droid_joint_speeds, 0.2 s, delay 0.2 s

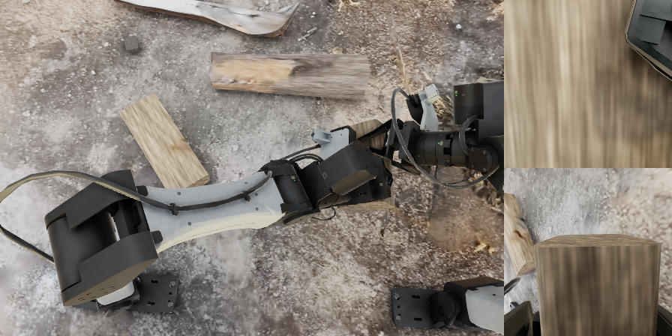R joints 11 75 48 -34 -39 27, 274 -150 142, 26 69 -68, 1 -70 -71, 73. L joints -65 104 67 -6 -1 -72, 215 -135 120, 33 -66 -68, 1 -72 70, 90. Camera -2 61 768, 34 2 -94, 5 -100 0

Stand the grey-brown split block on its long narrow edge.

[0.02, -0.01, -0.01, 0.01, 0.00, 0.00, 0.80, 0.00, 0.00, 0.00, 0.00, 0.00, 0.00, 0.50]
